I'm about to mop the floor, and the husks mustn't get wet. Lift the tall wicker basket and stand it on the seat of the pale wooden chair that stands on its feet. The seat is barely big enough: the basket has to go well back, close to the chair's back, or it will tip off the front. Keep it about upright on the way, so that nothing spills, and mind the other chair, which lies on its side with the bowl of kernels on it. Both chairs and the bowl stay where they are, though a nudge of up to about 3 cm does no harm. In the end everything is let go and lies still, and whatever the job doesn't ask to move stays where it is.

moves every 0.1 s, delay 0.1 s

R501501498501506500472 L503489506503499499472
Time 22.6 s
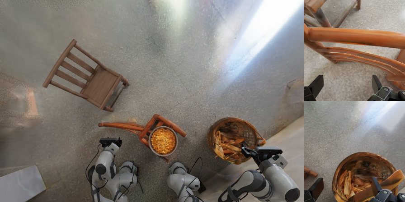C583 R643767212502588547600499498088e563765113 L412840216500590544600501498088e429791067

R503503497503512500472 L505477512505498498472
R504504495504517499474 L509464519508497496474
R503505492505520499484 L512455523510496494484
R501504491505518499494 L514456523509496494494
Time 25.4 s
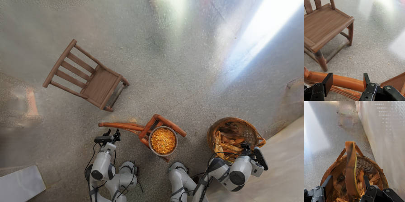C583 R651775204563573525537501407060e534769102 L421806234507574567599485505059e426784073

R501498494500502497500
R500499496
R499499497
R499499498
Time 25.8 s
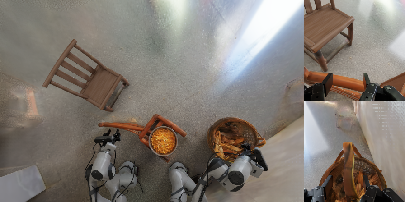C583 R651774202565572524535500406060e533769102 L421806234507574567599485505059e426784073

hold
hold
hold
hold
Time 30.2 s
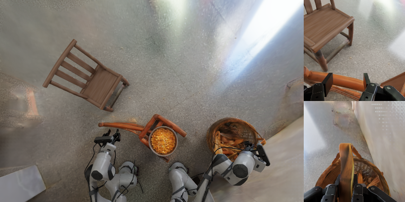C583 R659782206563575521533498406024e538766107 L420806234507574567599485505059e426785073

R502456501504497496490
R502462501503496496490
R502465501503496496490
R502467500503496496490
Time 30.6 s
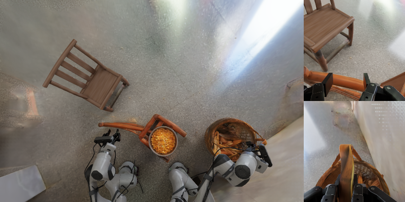C583 R659779206563575521532499405024e539766108 L420806234507574567599485505059e426785073

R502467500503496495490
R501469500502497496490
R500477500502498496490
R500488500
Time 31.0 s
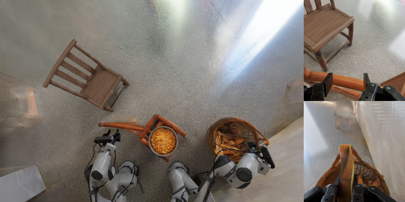C583 R659771206565572524535500406022e539766108 L420806234507574567599485505059e426785073

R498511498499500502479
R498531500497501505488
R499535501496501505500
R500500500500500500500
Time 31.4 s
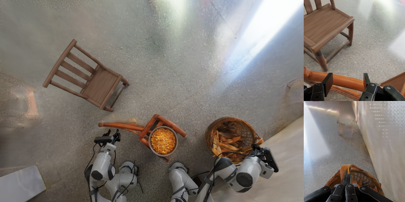C583 R659765206567569527536501407000e539766107 L420806234507574567599485505059e426785073

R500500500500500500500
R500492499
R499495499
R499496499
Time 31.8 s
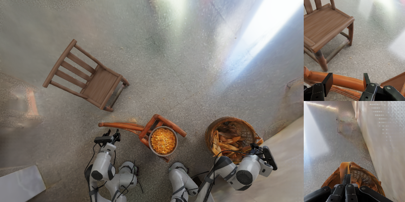C583 R660767206566570526536500407000e539766108 L420806234507574567599485505059e426785073

R499496499
R494496501497499495540
R489496504494499490540
R484496506489499484540
R480497505486499480540
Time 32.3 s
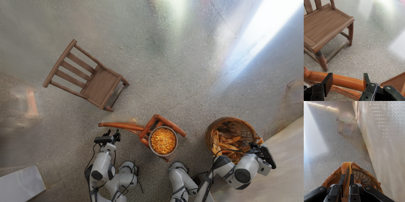C583 R658767208568569524538495407016e538766108 L420806234507574567599485505059e426785073

R478498504485501479539
R478498503484502479530
R479498502483503479521
R480498501482503480512
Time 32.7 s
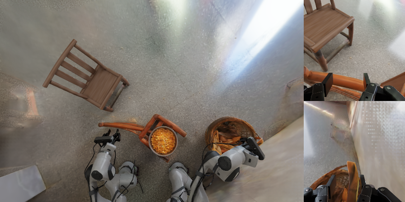C583 R652767212580558515537473411052e533767108 L420806234507574567599485505059e426785073

R481498500480504482500
R481497499480506483500
R483496498479507484500
R485496498479507484500
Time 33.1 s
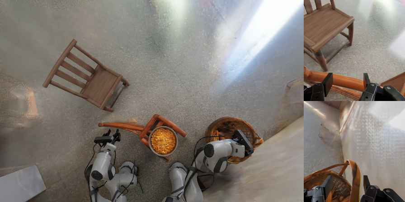C583 R645768214589546503529449419060e529768111 L420806234507574567599485505059e426785073

R490498498479508485500
R495500498478508486500
R499502497478509487500
R502503497477509488500
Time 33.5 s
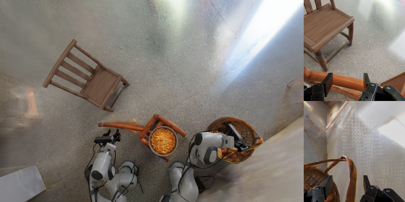C583 R641769214594533489517429432060e527767115 L420806234507574567599485505059e426785073

R503503497476509490500
R503502498475509491500
R503501498475509492500
R502500499475510492500
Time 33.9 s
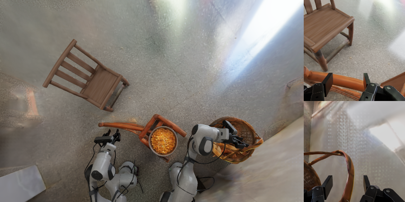C583 R641773213594521474505414450060e529766121 L420806234507574567599485505059e426785073

R502499500476510493500
R502499501476510494500
R502495503483507496500
R502494504484508497500
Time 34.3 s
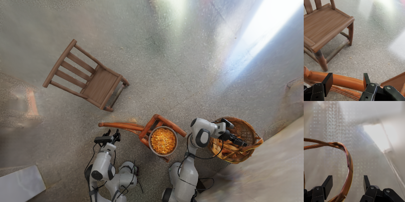C583 R641777212592508461497404472060e533765128 L420806234507574567599485505059e426785073

R502493503483509497500
R501492504487507497500
R502494505487507497500
R502494505487507498500
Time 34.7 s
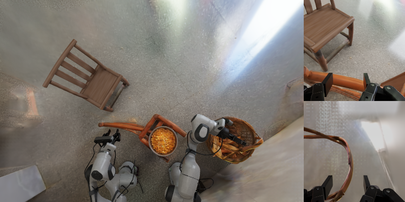C583 R641778212589501454495401488060e538764133 L420806234507574567599485505059e426785073

R502492505488507498500
R502493506489506498500
R502491506493504498500
R501490505496502497500
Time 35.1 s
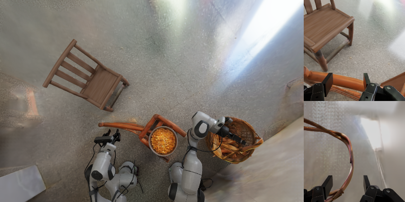C583 R641780212585495448495400501060e543764137 L420806234507574567599485505059e426785073

R500488505499501497500
R499487504500500497500
R499487504500500497500
R499487504500500497500
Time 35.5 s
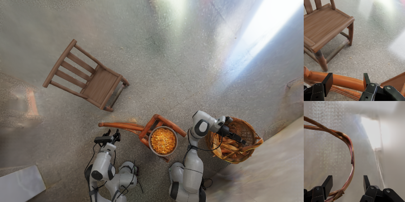C583 R641780212585494447495400503060e545764139 L420806234507574567599485505059e426785073

R500490503
R501494503
R501498502
hold
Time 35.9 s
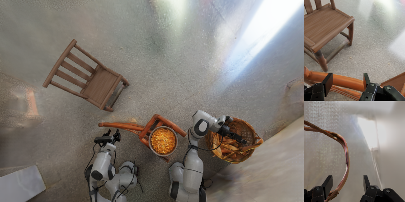C583 R641777213584492447493400503060e545764139 L420806234507574567599485505059e426785073

hold
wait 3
R509500493
R518500487
R528500481
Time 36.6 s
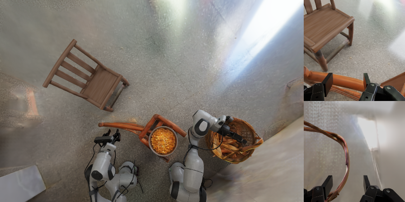C583 R642777213584492447493400503060e545764139 L420806234507574567599485505059e426785073

R534500477
R532500477
R527499477
R518499482
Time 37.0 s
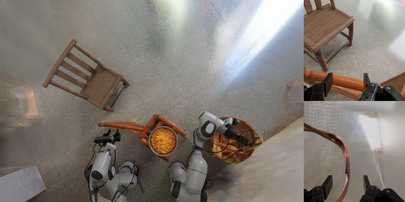C583 R652777208583493445493400503060e546764139 L420806234507574567599485505059e426785073

R512499486
R505500490
R502500493
R500501495
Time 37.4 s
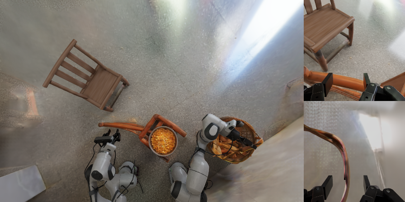C583 R656777205583492445493400503060e546764138 L420806234507574567599485505060e426785073

R500501495
R500501495
R500501495
R499500495500498499460
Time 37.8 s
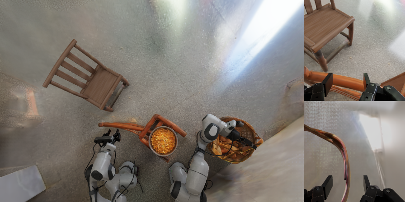C583 R656777204584492446493400503060e545764137 L420806234507574567599485505060e426785073

R499500497500499499460
R499500499500500499460
R499501500500500500460
R500501501501500500462
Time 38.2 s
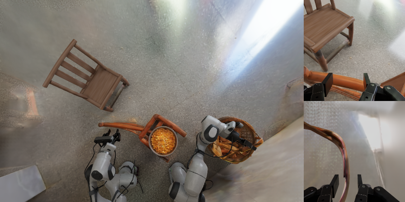C583 R656777203584491447492400504033e543764136 L420806234507574567599485505060e426785073

R501501502501500500471
R501501502501500500481
R500498501501501500487
R500498501501501500487
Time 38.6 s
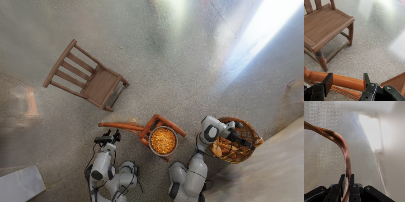C583 R656778203584491447492400504013e543764136 L420806234507574567599485505060e426785073

R500498501501501500487
R500498501
R500498501
R500498501
R500498501
R500495501
R500493501
R499486501
R498479500
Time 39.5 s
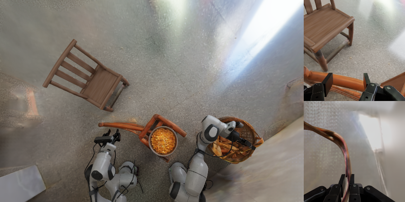C583 R657778203584492446492400503013e544764136 L420806234507574567599485505060e426785073

R497468500
R496458500
R496453500
R495449500
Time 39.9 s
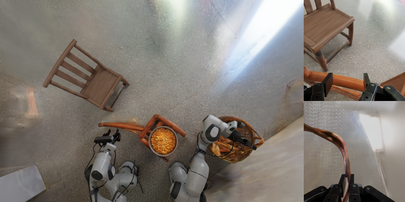C583 R657776204584494446494400501012e545764136 L420806234507574567599485505060e426785073

R496454498497499497490
R497462496497499497490
R496468496497499497490
R496471496496499497490
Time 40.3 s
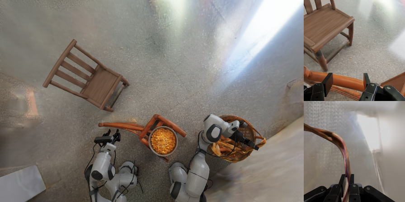C583 R657770204584496446495400500012e545764136 L420806234507574567599485505060e426785073

R495472497496499497490
R495472497496499497490
R495473497496499496490
R496478497497499496490
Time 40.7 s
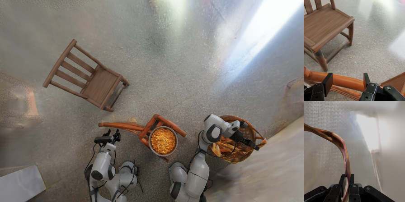C583 R657768204584496446496400501012e545764136 L420806234507574567599485505060e426785073

R498486498498499497490
R501495499
R503502500
R503505501
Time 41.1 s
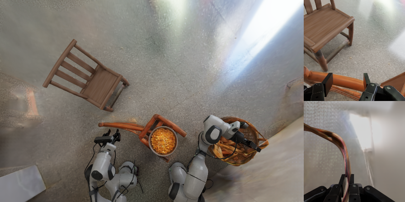C583 R655762203584492446493400503012e543764134 L420806234507574567599485505060e426785073

R503505501
R502504500
R501502500
hold
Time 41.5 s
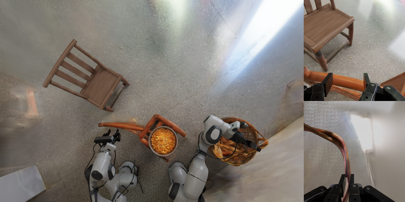C583 R656763203584492447493400504012e543764134 L420806234507574567599485505060e426785073

hold
hold
hold
hold
hold
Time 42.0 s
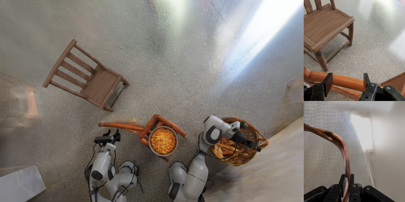C583 R656763203584492447493400504012e543764135 L420806234507574567599485505060e426785073

hold
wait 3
R497500503500499500490
R494499507500497500490
R487498515500494500490
